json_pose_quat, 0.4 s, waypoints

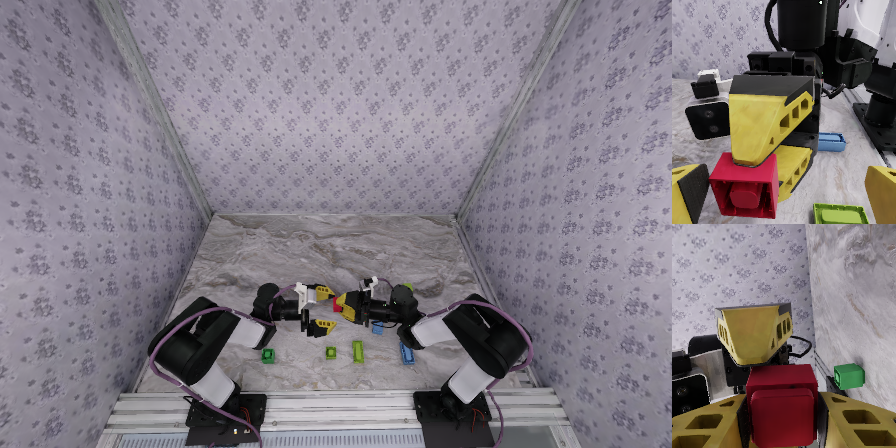R 234 3 140, 18 98 -9, -11 -7 -99, 31. L 216 22 154, 4 -100 -4, -100 -4 5, 81. Camera -119 37 875, 68 -3 -73, -2 -100 3
{"right": {"position": [0.234, 0.003, 0.140], "rotation": [0.674, -0.731, 0.104, -0.030], "gripper": 0.031}, "left": {"position": [0.216, 0.022, 0.154], "rotation": [0.494, 0.532, -0.486, 0.486], "gripper": 0.081}}

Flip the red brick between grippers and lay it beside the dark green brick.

{"right": {"position": [0.227, 0.004, 0.163], "rotation": [0.699, -0.711, 0.062, -0.046], "gripper": 0.020}, "left": {"position": [0.218, 0.020, 0.164], "rotation": [0.495, 0.514, -0.491, 0.500], "gripper": 0.082}}
